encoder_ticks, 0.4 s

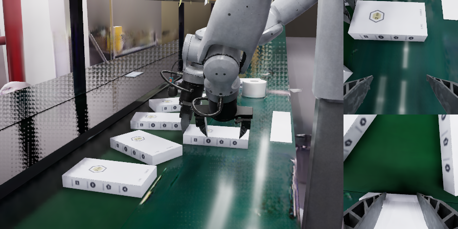R joints -40 -76 11 -75 125 31 -72, 420 24 30, 16 2 -99, 9 -100 -1, 45. L joints 162 33 -107 -110 -50 -1 -17, 278 185 70, 5 -50 -87, -100 -9 0, 83. Camera 154 1113 397, 26 -92 -28, -96 -27 0
1592,1178,2177,1198,3470,2406,1228,45,3888,2425,825,795,1477,2037,1858,83

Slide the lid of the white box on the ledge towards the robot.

1581,1185,2171,1181,3474,2400,1219,44,3878,2451,850,798,1460,2017,1874,83
